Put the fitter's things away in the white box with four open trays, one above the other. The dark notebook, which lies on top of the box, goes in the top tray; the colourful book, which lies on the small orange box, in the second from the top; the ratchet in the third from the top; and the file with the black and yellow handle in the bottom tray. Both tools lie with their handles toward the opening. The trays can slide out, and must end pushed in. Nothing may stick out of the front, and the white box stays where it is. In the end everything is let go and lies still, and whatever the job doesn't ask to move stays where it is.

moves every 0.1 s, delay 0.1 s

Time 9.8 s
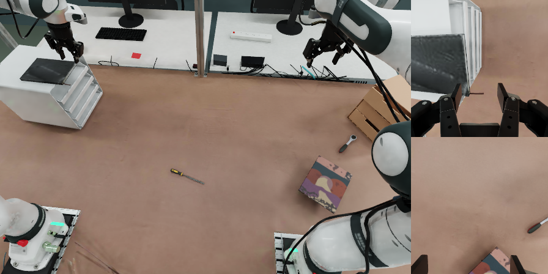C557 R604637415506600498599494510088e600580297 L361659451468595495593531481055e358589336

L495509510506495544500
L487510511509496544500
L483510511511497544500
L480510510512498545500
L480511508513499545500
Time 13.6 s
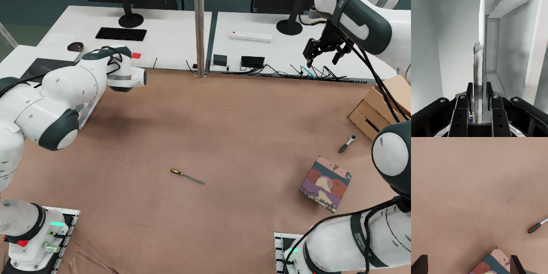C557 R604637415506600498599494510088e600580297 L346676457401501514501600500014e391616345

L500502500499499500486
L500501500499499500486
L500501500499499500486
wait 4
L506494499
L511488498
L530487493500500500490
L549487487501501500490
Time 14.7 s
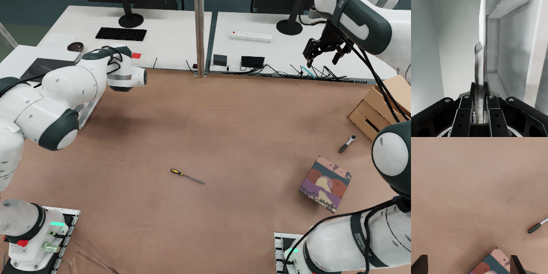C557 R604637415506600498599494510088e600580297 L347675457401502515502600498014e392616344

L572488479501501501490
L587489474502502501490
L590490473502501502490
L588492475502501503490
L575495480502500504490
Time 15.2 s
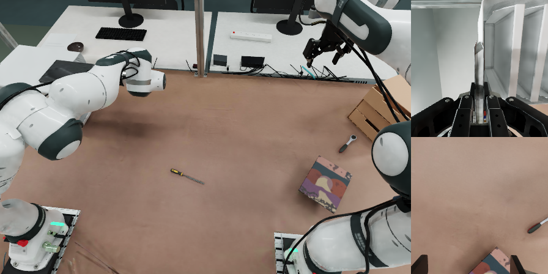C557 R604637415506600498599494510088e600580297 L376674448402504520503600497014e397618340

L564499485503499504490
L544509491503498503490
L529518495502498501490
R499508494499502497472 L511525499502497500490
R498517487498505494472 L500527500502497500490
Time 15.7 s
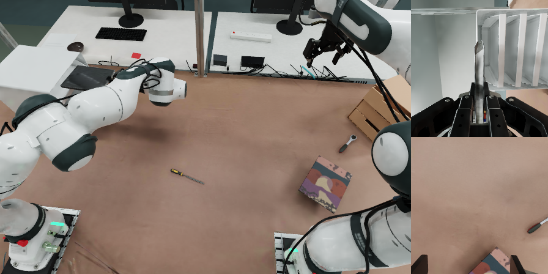C557 R604637415506600498599494510087e599580297 L394679444403504522503600496014e403626338

R497534474497509488473 L479520503503497499490
R495548462496513482490 L463514507503497498490
R492561449495516477500 L445507509504498496490
R491569439495518474500 L431501508503498496490
R492573434496519472500 L423495505503499495490
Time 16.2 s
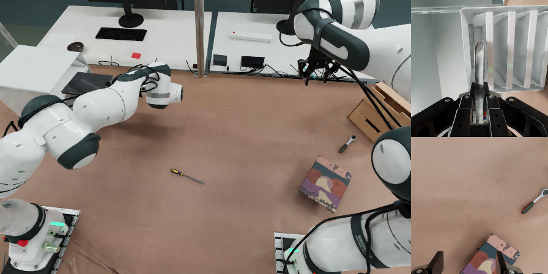C557 R602655404525596486596474495060e598579295 L383689447402506520505600495014e401627341

R495574432496520471500 L421490503503499496490
R497573433496520471500 L425487502503501497490
R498572435496520471500 L428488501503502497490
R498571439495519471500 L438489501504502498490
R498570443494519471500 L446490500504502499490
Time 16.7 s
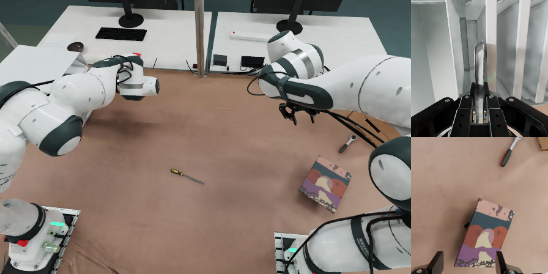C557 R598684378550581469577442474060e594580297 L356689451402512517512599494014e393616343

R498564450494517473500 L458490500504502500490
R499558457494515475500 L467491501504502500490
R500547466495513479500 L473492502504502500490
R500538472496511482500 L475493502504502500490
R501525480497508486500 L474494503504502500490
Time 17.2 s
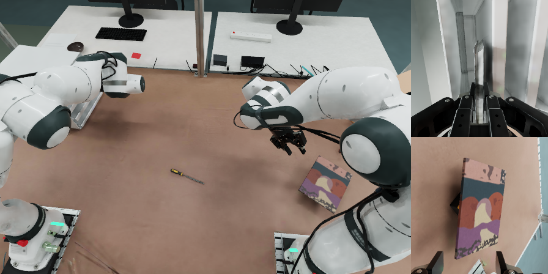C557 R596707361562562451552421466060e589586310 L344689451403514517513599494014e388611344

R501516486498506489500 L472494503504502500490
R500505493499503492500 L471495503504502499490
R500499498500501495500 L471495503504502499490
R500495501500500496500 L473495503503502499490
R500494502501500497500 L475494502503502499490
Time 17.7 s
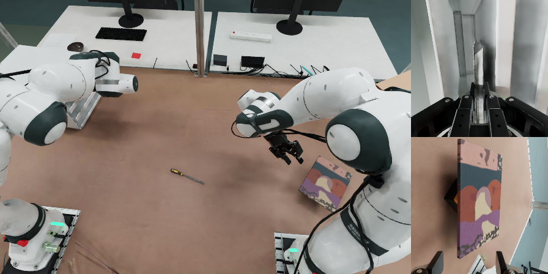C557 R597712357563556447545417466060e587589316 L335690453403515518514599494014e386609345

R500494502501500497500 L482494501503501499490
R500495501501500497500 L488493500504501499490
R500496501 L492493500504502500490
R501497501 L494493499504502500490
R502499501 L494493499504502500490
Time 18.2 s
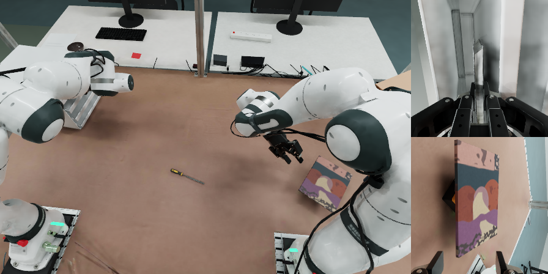C557 R596711357564555447543416465060e587589316 L332691453403516517515599494014e384608345

R502500501 L495493500504502500490
L495493500503501500490
L497493499
L499494499
L501495500
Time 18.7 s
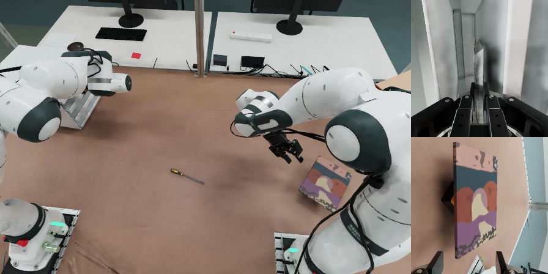C557 R596711357565555447542416465060e587589316 L330690453403517519516599496014e383607345

L502497500
L502498501
L502499501
hold
hold
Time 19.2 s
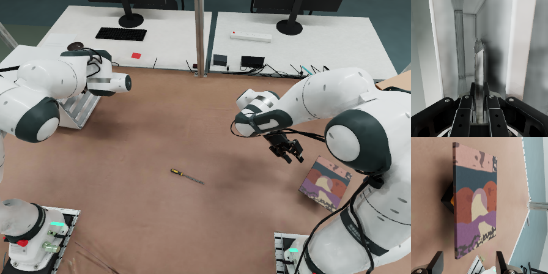C557 R597711357565555447542416465060e587589316 L331689453403517520516599497014e383606344

hold
hold
L499499501500500501514
L500500501500500501507
L500500501500500501507
hold
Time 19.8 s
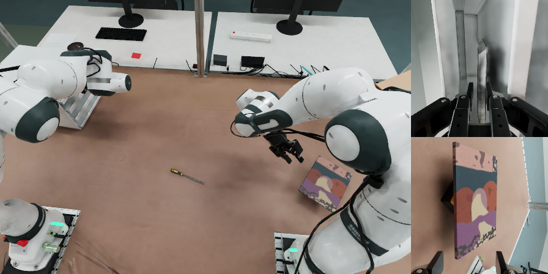C557 R597711357565555447542416465060e587589316 L331688453403516520515599497022e383606344

L501502500
L500502500
L500502500
L500502500
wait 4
L500501494
L499500488
L500500480
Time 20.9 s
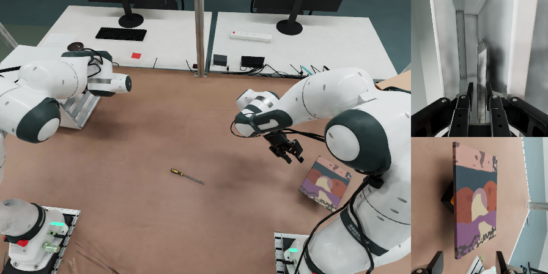C557 R597711357565555447542416465060e587589316 L331689453403515520515599497021e384606344

L502500472
L504499466
L505498462
L506496462
L507495464499500497500
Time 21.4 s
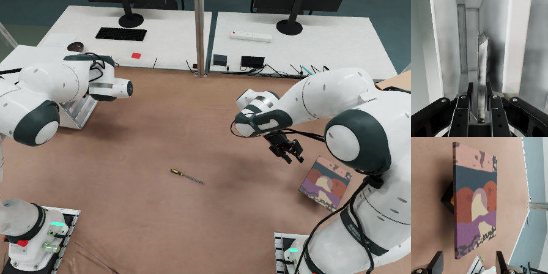C557 R597711357565555447542416465060e587589316 L332689445403513519512599498021e384604341

L507495471496501497500
L508498479493503496500
L506501488484506497500
L504503494474509497500
L504505500463513497500
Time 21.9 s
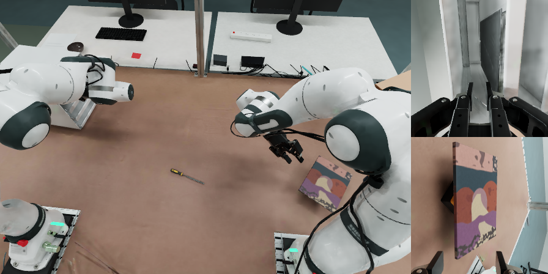C557 R597711357565555447542416465060e587589316 L335687440403513519511599488021e382600337

L505508504455515496500
L506510506449517495500
L506510507447518495500
L506509508446519495491
L507508508446519495491
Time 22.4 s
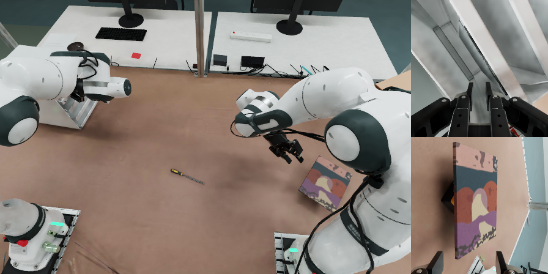C557 R597711357565555447542416465060e587589316 L336688444406525523503574433020e377597337

L508508508448518495492
L510508507451517495500
L511509507456514494500
L512509506461512494500
L513509506468510494500
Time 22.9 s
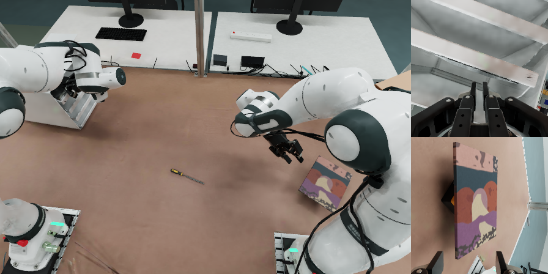C557 R597711357565555447542416465060e587589316 L336689447410537521488524404012e372594338

L513509505473509494500
L510510504481506494500
L508512503486504494500
R503506498497500497500 L505515502491502494500
R506513496495500494500 L503518503494502494500
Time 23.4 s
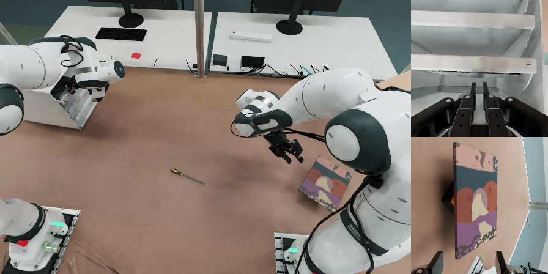C557 R597711357565555447542416465060e586591318 L336690448411542518481502402012e370595340

R513526492490500488500 L502520503496501494500
R518536489486500482500 L501521503496501494500
R520543488484501479500 L501520502497501495500
R519546490483501477500 L501519502497501495500
R519539491486501480500 L501517502497501495500
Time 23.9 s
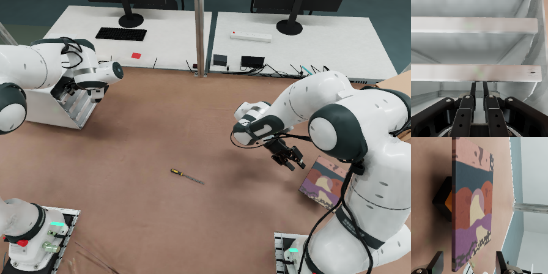C557 R603723352572536441529407479060e583600328 L333694449411542517481501402012e370596341

R518530491490501484500 L501515502498501495500
R519517490494501489500 L497514503498501495500
R521506488497501492500 L493513504498501495500
R523499485499500495500 L488513505498501495500
R525497482500500496500 L483512506498501495500
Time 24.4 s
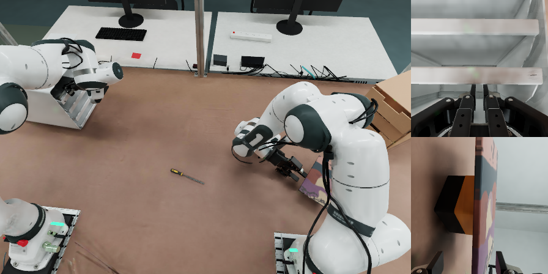C557 R611733348576520438517402489060e579614340 L333694449411542517481501402012e370596342

R523498480 L480511506498501495500
R520499480 L478511506497502495500
R514498485 L482511504497502495500
R509496490503501500500 L487511503497503496500
R505495494503501500500 L492511501497503496500
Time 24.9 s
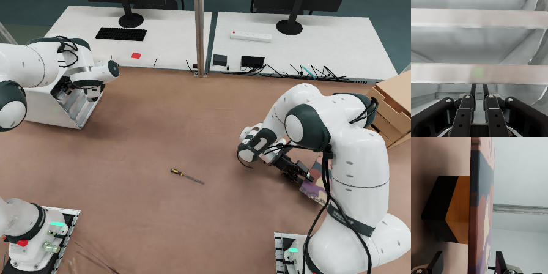C557 R616734343577517438515401491060e580614340 L328694451411543516483502402012e369596342

R504494496503501500500 L494511500497503496500
R504494496503501500500 L495511500497503496500
R504494496503501500500 L495511500497503496500
R503495496 L495511500497503496500
R502496496 L495511500497503496500
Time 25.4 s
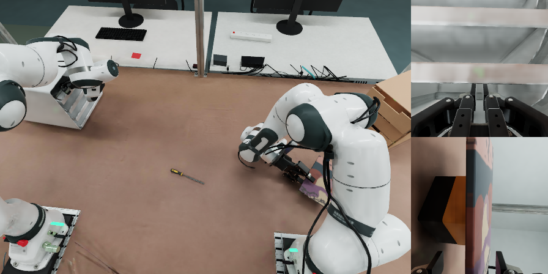C557 R617733343576518438514402489060e581613340 L328694451411543516483502402012e369596343

R500498497 L495511500497503496500
R499500498 L495511500497503496500
R498501500 L495511500497503496500
R498502501 L495511500497503496500
R499502501 L495511500497503496500
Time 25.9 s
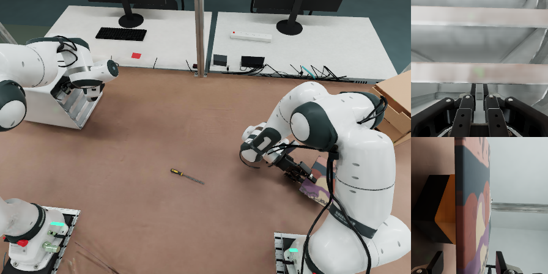C557 R617732342576519438515402488060e582611339 L328694451411543516483502402012e369596343

R500502501 L495511500497503496500
R500502501 L495511500497503496500
R500502501 L495511500497503496500
L495511500497503496500
L495511500497503496500
L495511500497503496500
L495511500497503496500
L495511500497503496500
L495511500497503496500
L495511500497503496500
L495511500497503496500
L495511500497503496500
L495511500497503496500
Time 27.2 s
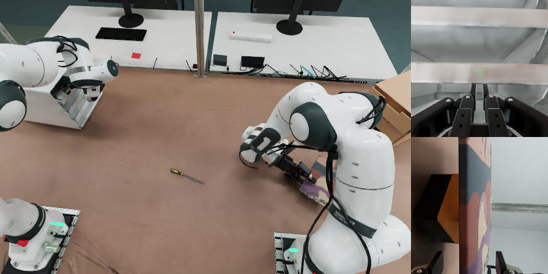C557 R617733342576519438515402488060e582611339 L328694451411543516483502402012e369596343

L495511500497503496500
R501498500 L495511500497503496500
R501498500 L495511500497503496500
R501498500 L495511500497503496500
R500498500 L495511500497503496500
L495511500497503496500
L495511500497503496500
R500498500500499500460 L495511500497503496500
R500497500500499500460 L495511500497503496500
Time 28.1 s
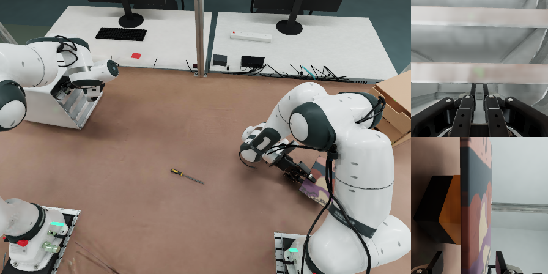C557 R617733342576519438515402488059e582612339 L328694451411543516483502402012e369596343

R500497500500499500460 L495511500497503496500
R500496500500500500460 L495511500497503496500
R500496500500500500475 L495511500497503496500
R499496500500500500481 L495511500497503496500
R498499501501499502485 L495508500497503496500
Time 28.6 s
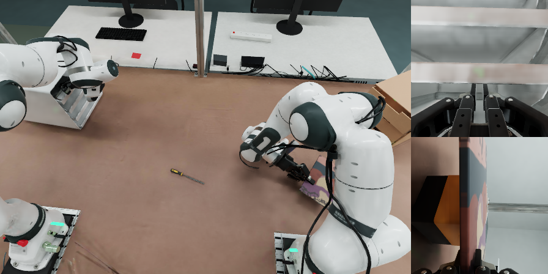C557 R618731342576516437512401490014e582612339 L328694451411543516483502402012e369596343

R498500502502499503486 L496505500497503496500
R497497502502499503487 L498501500497503496500
R497493502502499503487 L499497499497503496500
R497490502502499504490 L505492498497503496500
R496487501502499504490 L511487497497503496500
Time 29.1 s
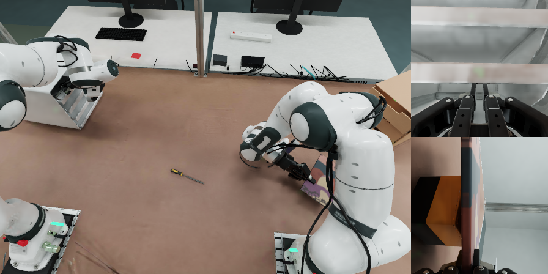C557 R618730342576516437512401489012e582610338 L328693451411543516482501402012e369595342

R495475501501499504490 L523483494497503496500
R493464501501499503490 L535480492497502496500
R490444502500499503490 L546479488498503497500
R486428503500499504490 L553481486498503497500
R472425508501497509490 L563491478499507498500
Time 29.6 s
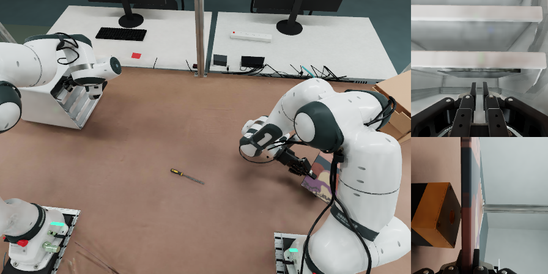C557 R617719346577517438512401488012e583604333 L337687450412543519480502402012e370594339

R460429512502495514490 L569499472500510498500
R441445518504492521490 L579506464502515500540
R428459524505490526490 L584509457503518501540
R419471530506488529490 L587509454505521503540
R415479535506487531490 L587507454505522504539
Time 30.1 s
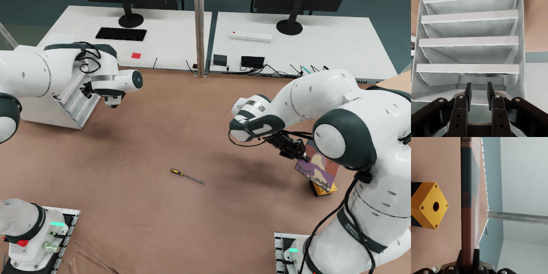C557 R597699356578537449534407484012e583592319 L366689440415539535463503407038e375593332

R413485538507487532490 L585505455506522504527
R413487539506487532490 L584505457506522504514
R413488540506487532490 L583505459506522504500
R413488541506487532490 L584506461506522504500
R412489542505487531490 L585508462506522505500
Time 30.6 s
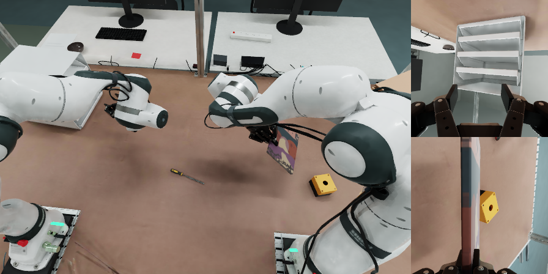C557 R566695373566568468567428484012e581588312 L400692424426530560439507421065e383594323

R411490542505487531490 L586510463506522506500
R410491542505487530490 L588510464507522506500
R409494543505487529490 L591510466507521506500
R407498543505487528490 L593510466507521506500
R405501545504487528490 L594511466507521505500
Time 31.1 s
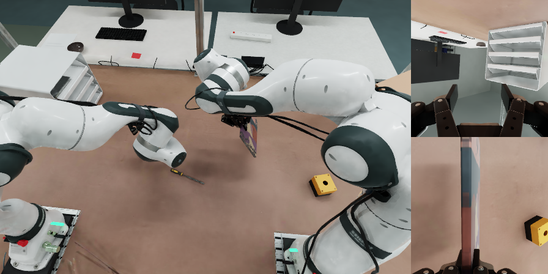C557 R536691389542590486590457492012e579589312 L431696409444519581419507442065e392600315

R407503544503487527490 L594511466507521505500
R409504544503487526490 L594511465507520505500
R417503540503489524490 L594511465506520505500
R423502537502490522490 L595512465506520506500
R434500530502491519490 L591511466505519507500
